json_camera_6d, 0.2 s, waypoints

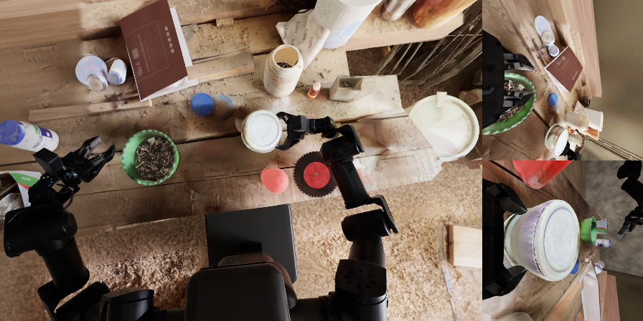R 120 -107 924, -85 7 53, -5 -100 5, 102. L -426 -49 739, 42 -71 57, 88 47 -6, 46. Camera 940, -4 -7 -100
{"right": {"position": [0.120, -0.107, 0.924], "rotation": [-0.529, -0.013, -0.848, -0.053, -0.997, 0.048], "gripper": 0.102}, "left": {"position": [-0.426, -0.049, 0.739], "rotation": [0.218, -0.526, -0.822, 0.883, 0.465, -0.064], "gripper": 0.046}}

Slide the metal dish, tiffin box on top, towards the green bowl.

{"right": {"position": [0.085, -0.096, 0.930], "rotation": [-0.517, -0.026, -0.855, -0.061, -0.996, 0.067], "gripper": 0.101}, "left": {"position": [-0.426, -0.049, 0.739], "rotation": [0.218, -0.525, -0.823, 0.883, 0.466, -0.063], "gripper": 0.046}}
